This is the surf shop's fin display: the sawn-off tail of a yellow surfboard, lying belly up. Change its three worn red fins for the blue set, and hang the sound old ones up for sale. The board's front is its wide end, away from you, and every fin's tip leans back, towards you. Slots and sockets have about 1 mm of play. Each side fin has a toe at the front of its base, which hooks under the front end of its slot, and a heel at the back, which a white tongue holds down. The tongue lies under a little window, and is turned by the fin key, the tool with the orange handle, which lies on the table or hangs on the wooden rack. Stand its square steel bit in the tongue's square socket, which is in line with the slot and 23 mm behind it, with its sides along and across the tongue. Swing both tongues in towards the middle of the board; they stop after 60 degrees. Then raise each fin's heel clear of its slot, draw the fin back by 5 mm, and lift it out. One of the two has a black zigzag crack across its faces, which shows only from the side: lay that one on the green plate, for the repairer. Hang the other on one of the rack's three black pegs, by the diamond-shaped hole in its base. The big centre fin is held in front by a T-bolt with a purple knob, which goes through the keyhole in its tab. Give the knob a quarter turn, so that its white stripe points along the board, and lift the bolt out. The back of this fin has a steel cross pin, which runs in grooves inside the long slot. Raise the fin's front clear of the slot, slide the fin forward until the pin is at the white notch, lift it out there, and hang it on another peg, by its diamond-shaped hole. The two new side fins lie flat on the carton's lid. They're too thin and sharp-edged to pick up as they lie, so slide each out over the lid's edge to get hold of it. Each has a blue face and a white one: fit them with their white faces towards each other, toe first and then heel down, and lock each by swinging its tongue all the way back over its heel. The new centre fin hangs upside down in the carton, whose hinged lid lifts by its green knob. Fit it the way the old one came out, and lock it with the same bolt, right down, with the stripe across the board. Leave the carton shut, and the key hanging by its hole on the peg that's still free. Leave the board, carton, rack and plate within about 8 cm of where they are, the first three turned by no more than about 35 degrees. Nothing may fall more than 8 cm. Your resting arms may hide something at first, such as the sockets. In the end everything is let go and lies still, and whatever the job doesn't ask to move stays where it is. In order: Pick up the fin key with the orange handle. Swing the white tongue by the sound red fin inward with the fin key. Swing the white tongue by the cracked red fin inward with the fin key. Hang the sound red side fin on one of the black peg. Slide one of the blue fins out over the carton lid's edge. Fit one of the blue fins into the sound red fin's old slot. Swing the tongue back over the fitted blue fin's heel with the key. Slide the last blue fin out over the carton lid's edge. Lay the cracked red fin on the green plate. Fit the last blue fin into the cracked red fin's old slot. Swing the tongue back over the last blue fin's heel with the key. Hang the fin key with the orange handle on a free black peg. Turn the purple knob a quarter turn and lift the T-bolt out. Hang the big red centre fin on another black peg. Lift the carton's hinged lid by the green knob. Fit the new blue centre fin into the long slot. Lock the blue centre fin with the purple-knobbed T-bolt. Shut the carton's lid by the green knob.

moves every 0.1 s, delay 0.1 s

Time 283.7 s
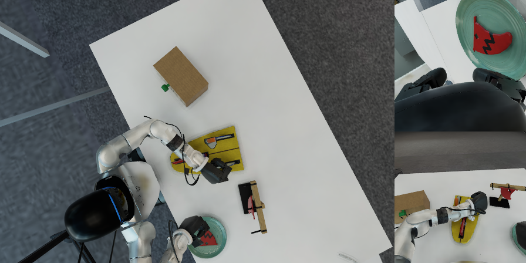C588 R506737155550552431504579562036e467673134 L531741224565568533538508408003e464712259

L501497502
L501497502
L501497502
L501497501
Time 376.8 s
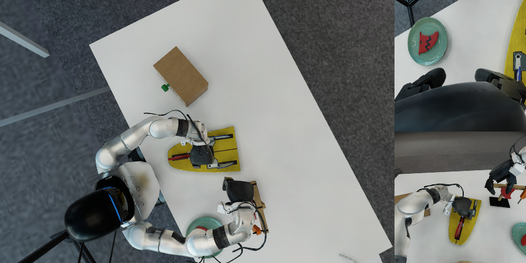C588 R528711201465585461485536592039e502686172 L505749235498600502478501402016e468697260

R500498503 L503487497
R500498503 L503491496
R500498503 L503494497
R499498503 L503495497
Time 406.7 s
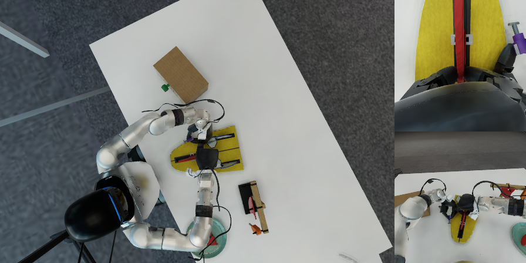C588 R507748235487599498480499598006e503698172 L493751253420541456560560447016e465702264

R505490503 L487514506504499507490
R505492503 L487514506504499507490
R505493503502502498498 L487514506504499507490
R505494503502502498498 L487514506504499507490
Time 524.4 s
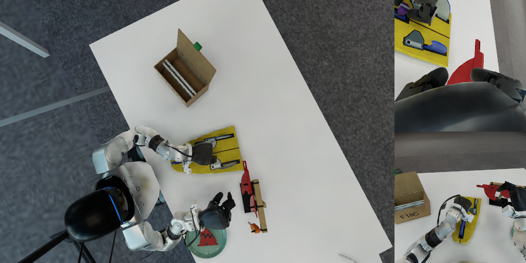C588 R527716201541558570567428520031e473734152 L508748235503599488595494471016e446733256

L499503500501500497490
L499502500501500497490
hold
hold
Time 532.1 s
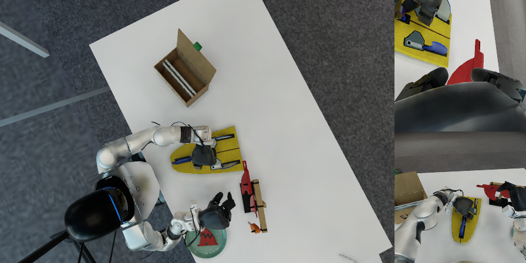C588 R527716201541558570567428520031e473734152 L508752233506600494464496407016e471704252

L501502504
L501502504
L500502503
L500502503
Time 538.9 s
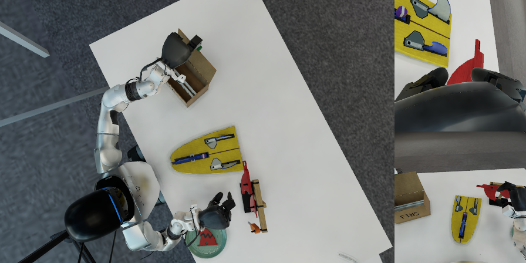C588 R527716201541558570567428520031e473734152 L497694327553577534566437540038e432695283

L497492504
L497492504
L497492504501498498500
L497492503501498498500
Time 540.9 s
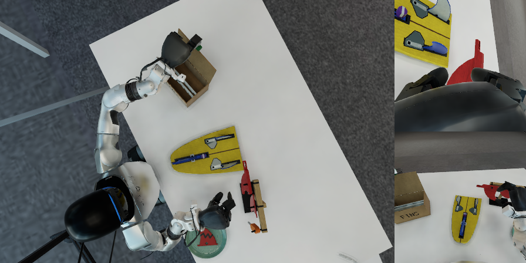C588 R527716201541558570567428520031e473734152 L497694328553577535566437540038e432695283

L497494503
L498494502
L498494502
L498494502
L498494502
L498494503
L498494502
L498496502
L498497501
L499497501
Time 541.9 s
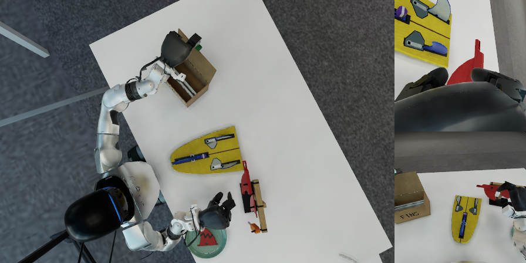C588 R527716201541558570567428520031e473734152 L496693328553577536565436541038e432695283

L499497501
L499498501
L499498501
L502502503
L504506505
L504505505
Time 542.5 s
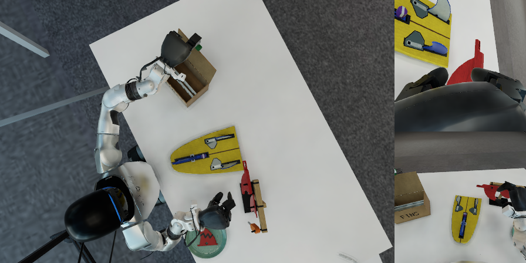C588 R527716201541558570567428520031e473734152 L497693328553577536565436541038e432695283

L504505504
L505505504
L505506504
L505506504
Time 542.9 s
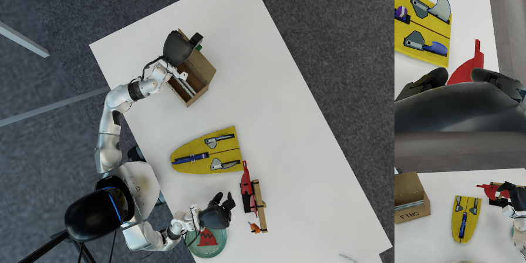C588 R527716201541558570567428520031e473734152 L498696330553577536564436542038e434696283

L504505504
L505505503
L504504503
L503502501
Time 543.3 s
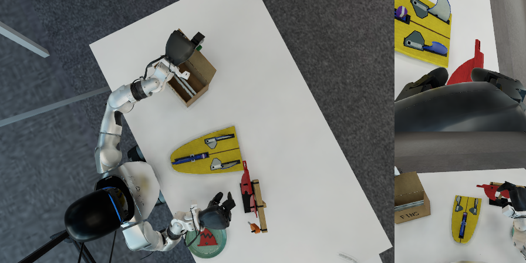C588 R527716201541558570567428520031e473734152 L499698331553577536564436542038e436697282

hold
L501499500500501500460
L501499500500501500460
L501499500500500499472
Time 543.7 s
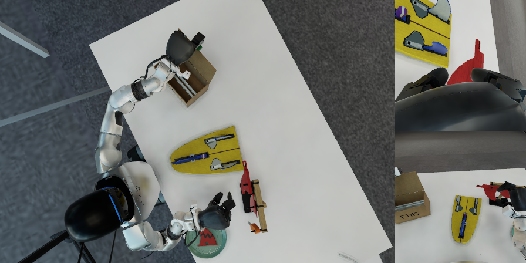C588 R527716201541558570567428520031e473734152 L500698331553577536564436542024e437697282

L501499499500500499485
L501499499500500499485
L501500499500501500485
hold
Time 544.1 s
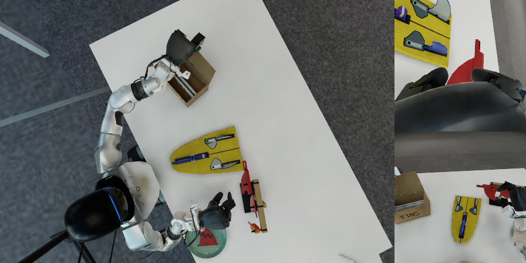C588 R527716201541558570567428520031e473734152 L500698331553577536564436541019e436697282

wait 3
L491499491501500498490
L482498482502500497490
L476499475503500494490
L474501474502500493490
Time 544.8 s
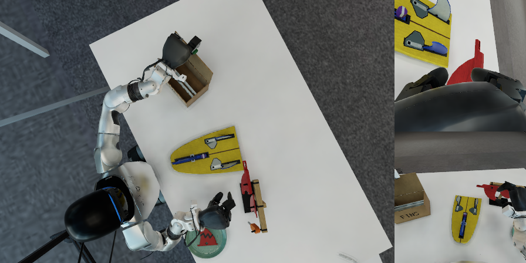C588 R527716201541558570567428520031e473734152 L496698328555574538564433539019e431698283

L474504475502500492490
L475506475502501492490
L476509476502501491490
L476511476502501491490
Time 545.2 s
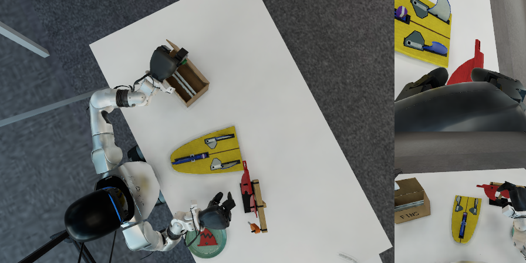C588 R527716201541558570567428520031e473734152 L486700320561567542558426534019e419699282

L477514478502500491490
L478516479503500492490
L479519481503500491490
L480521482504500492490
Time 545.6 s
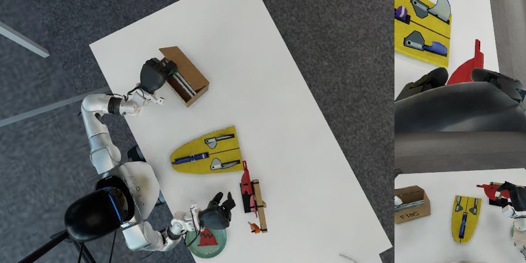C588 R527716201541558570567428520031e473734152 L478707312566560545551420532019e410704279

L483523484504500492490
L484525485505500492490
L486527487506500492490
L487529488507501493490
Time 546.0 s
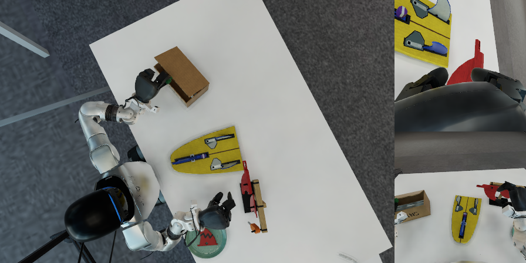C588 R527716201541558570567428520031e473734152 L472716307571552547543415529019e405712274

L491529491506501494490
L493528492505501495490
L494525494504500496490
L495524495
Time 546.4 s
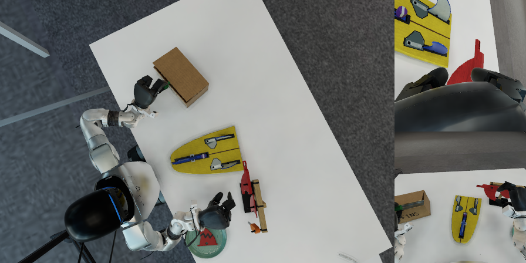C588 R527716201541558570567428520031e473734152 L469725304576542550535409523019e403720269

L496520496501501499490
L497514497
L498512497501501500490
L498512498
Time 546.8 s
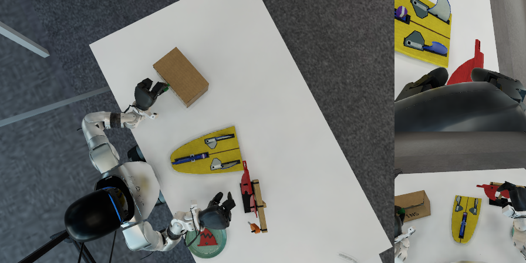C588 R527716201541558570567428520031e473734152 L468730304577539551532408521019e403723267

L498512498501500500490
L498511498
L498511497
L498511497500500500490e500509491
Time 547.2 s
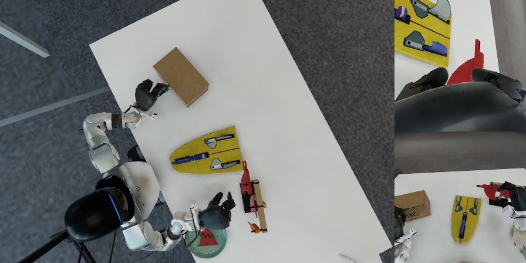C588 R527716201541558570567428520031e473734152 L468733303578537551531407520019e404724266

L499509498e500508492
L499505498
L498504498
L498504498
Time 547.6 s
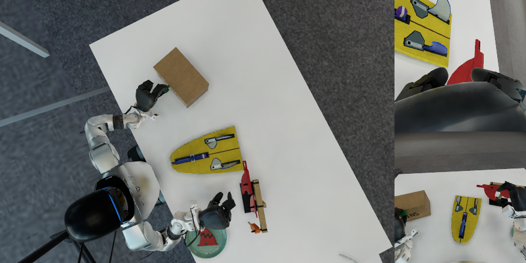C588 R527716201541558570567428520031e473734152 L468734303578535552530406519019e404726264

L498504498
L498504498
L498504498
L498504498
L498504498
L499504499
L499503499
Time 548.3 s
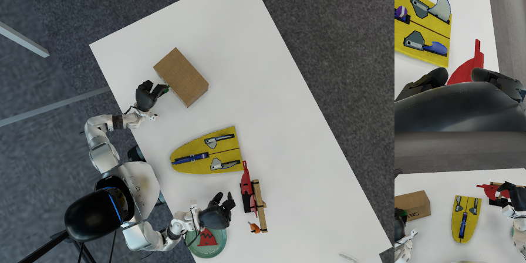C588 R527716201541558570567428520031e473734152 L468734303578536551530407519019e404726264

L499503499
L499503499
L500503499
L500503499
L500503499
L500503499
L500503500
L500503500
L500503500
L500502500499500501540
L500501500500500500540
L500500500500500500534
L500497501501500499522
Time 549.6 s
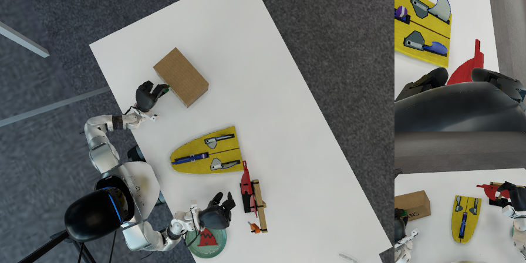C588 R527716201541558570567428520031e473734152 L468736303578538551532407520036e404726264

L500496501502500499515
L500495501502500499511
L500495501502500499508
L500495501502500498507
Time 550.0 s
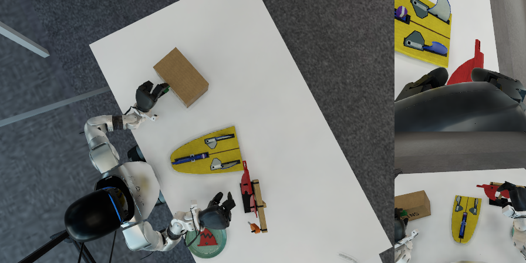C588 R527716201541558570567428520031e473734152 L468736303577538551532408520048e404726263

L500495501502500498506
L500495501502500498505
L500495501502500499505
L500495501502499499505
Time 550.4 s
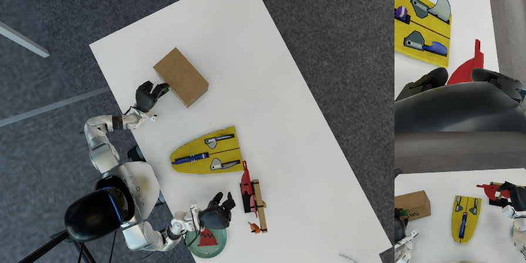C588 R527716201541558570567428520031e473734152 L468736303578538550532407520049e404726263

L500495501501499499505
L501495501502500499505
L501495501502500498505
L501496501502500498505
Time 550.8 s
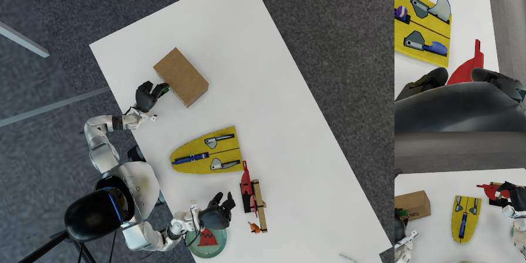C588 R527716201541558570567428520031e473734152 L468736303577538551532408521049e404726263

L501495501502500498505
L501495501
L501494501
L501494501
L499489500
L497484500
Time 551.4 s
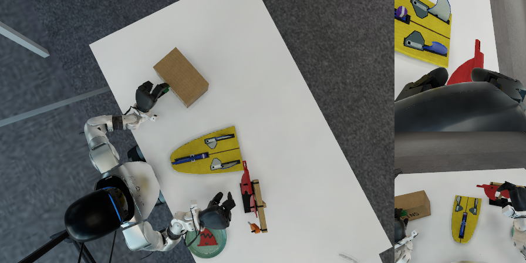C588 R527716201541558570567428520031e473734152 L468736302577538551532407521050e403726263

L489482495
L483481492
L484481487501500497500
L490477485501501496500
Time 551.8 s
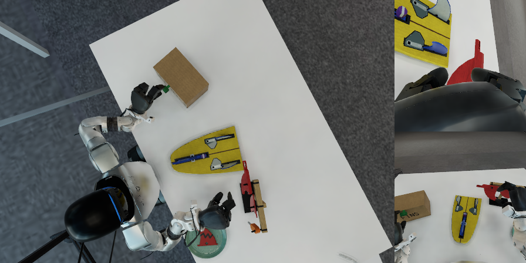C588 R527716201541558570567428520031e473734152 L463733300577539550533408522050e399724262

L506475481499504493500
L520474478497506491500e508509498
L524478479496506491500e513513499
L525480478495506491500
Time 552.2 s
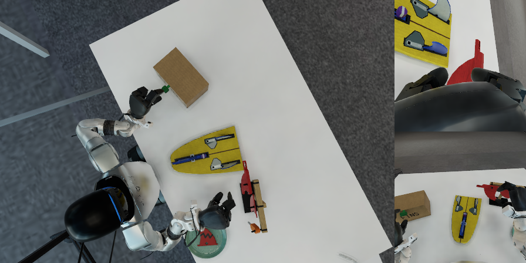C588 R527716201541558570567428520031e473734152 L466727293582536545527407525050e398724261

L525480478496507492500
L524482478496506492500
L514488485498504495500
L511490488498503496500
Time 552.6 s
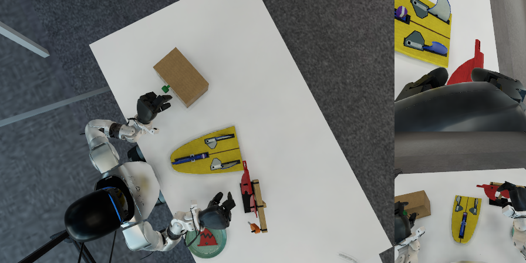C588 R527716201541558570567428520031e473734152 L474721286588531536521407529050e404728261

L511489490498503496500
L512487489498503495500
L510490491499502495500
L508491492499502496500
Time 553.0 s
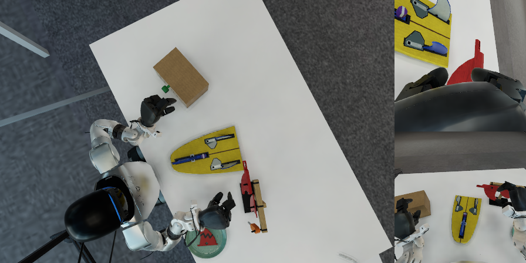C588 R527716201541558570567428520031e473734152 L478719283590530532519407532050e408730262

L507492493500502496500
L506492494500502497500
L506491494500502496500
L506491494500501496500e508506495
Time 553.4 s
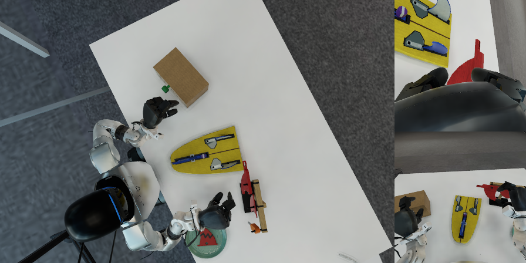C588 R527716201541558570567428520031e473734152 L481718281591528529518408534050e411732262

L504492495500501497500e506506495
L502493497
L501493499502500498500
L501493500502500497500
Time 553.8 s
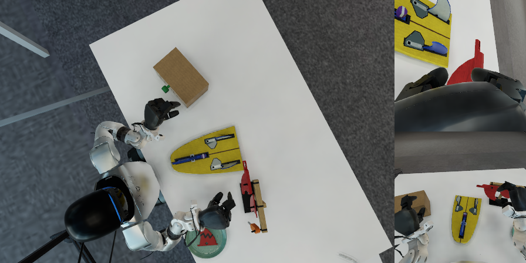C588 R527716201541558570567428520031e473734152 L482718280592528528517408535050e413733260

L501493500502500497500
L501494500502500498500
L500494500
L500494500
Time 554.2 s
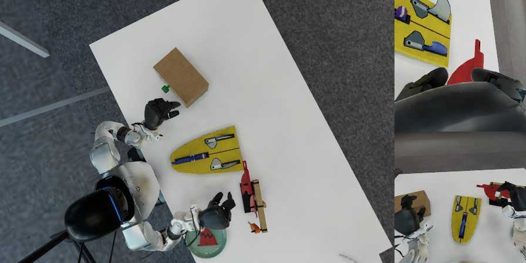C588 R527716201541558570567428520031e473734152 L482717279592528528517408535050e413733260

L500494500502500498500
L500494499502500497500
L500494499502500497500
L500494500502500498500
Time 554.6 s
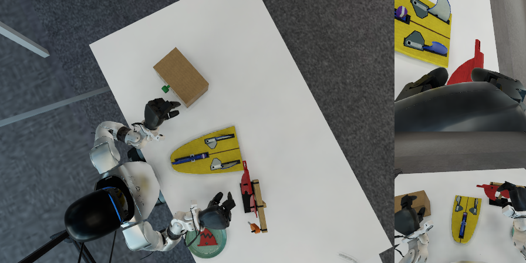C588 R527716201541558570567428520031e473734152 L482717280592527528517408535050e413733260

L500495500
L500495500
L500495500
L500495500
L500495500
L500495500
L500496500
L500497500
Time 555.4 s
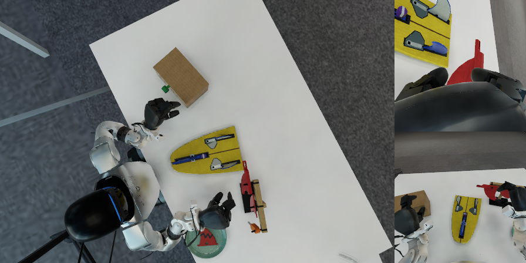C588 R527716201541558570567428520031e473734152 L482717280592527528516407534050e413733261

L500498500
L500498500
hold
hold
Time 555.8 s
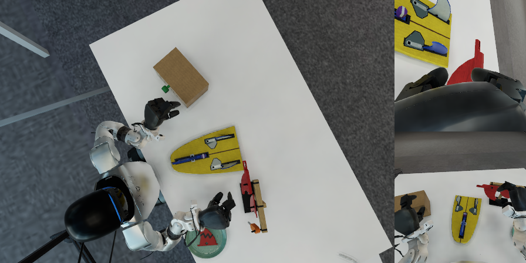C588 R527716201541558570567428520031e473734152 L482716280592526528516407534050e413733261

hold
hold
hold
hold
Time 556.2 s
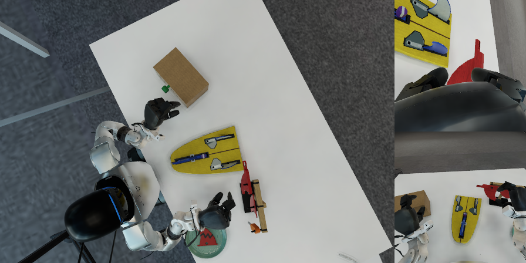C588 R527716201541558570567428520031e473734152 L482716280592526528516407534050e413733261

done
